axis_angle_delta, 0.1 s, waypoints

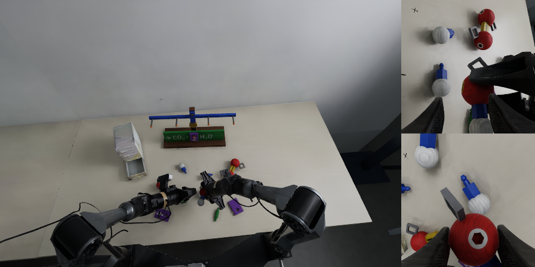R 218 -48 81, 22 41 -88, -83 -39 -39, 45. L 215 18 110, 34 -72 -60, -16 -67 72, 43. Camera -87 -25 983, 56 -3 -83, -9 -100 -3

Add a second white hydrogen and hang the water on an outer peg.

right position: 0.0 -0.1 -0.1; rotation: -0.29 -0.95 0.09 0.4; gripper: 0.0
left position: 4.5 1.0 -0.2; rotation: 0.56 -0.38 0.74 8.1
